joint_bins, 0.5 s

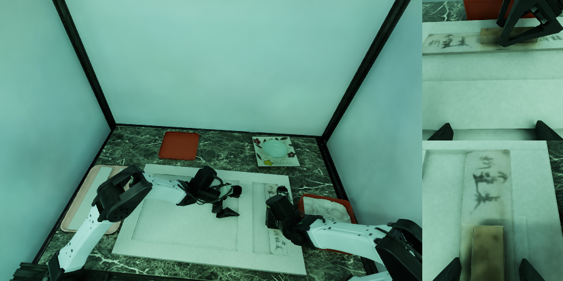R joints 42 84 29 -2 26 34, 279 -260 36, 64 -2 -77, -3 -100 0, 56. L joints -49 139 85 19 38 24, 306 -108 25, -4 -90 -44, -100 4 0, 79. Camera -111 -31 817, 69 5 -72, 8 -100 1

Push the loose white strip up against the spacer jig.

128 128 128 128 128 128 150 120 143 158 118 121 122 215
